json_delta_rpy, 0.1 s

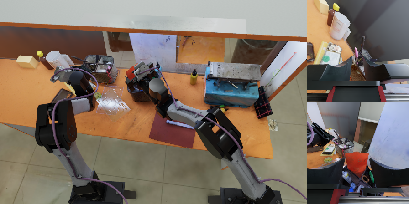R 498 178 176, 75 65 12, 64 -76 12, 87. L 545 463 135, 81 59 -8, 49 -59 64, 36. Camera -2 4 854, 45 10 -89, 6 -99 -8

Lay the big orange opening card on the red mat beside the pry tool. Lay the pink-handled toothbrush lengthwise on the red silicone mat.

{"right": {"position": {"x": 0.4, "y": 0.0, "z": -0.6}}, "left": {"position": {"x": 0.4, "y": -0.4, "z": 0.9}, "rotation": {"roll": -0.3, "pitch": -0.3, "yaw": -0.2}, "grip": 0.42}}
